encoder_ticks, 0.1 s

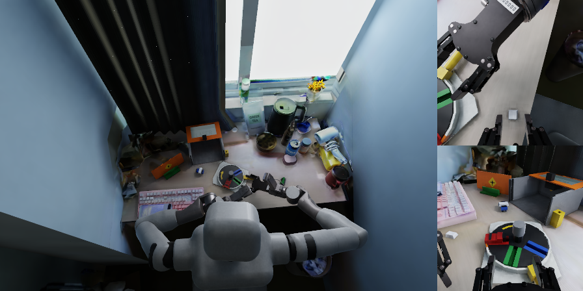R joints 17 65 -57 -98 46 -18 24, 390 -121 64, 44 86 -28, 89 -46 0, 57. L joints -33 29 73 -121 -56 62 21, 276 -90 48, 23 -58 -78, -93 -36 0, 33. Camera -105 27 1335, 50 -1 -87, -5 -100 -2
2242,2790,1394,937,2567,1840,2324,57,1668,2373,2876,671,1407,2754,2285,33

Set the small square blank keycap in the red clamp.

2241,2790,1395,937,2567,1841,2325,58,1667,2362,2881,687,1407,2759,2285,34
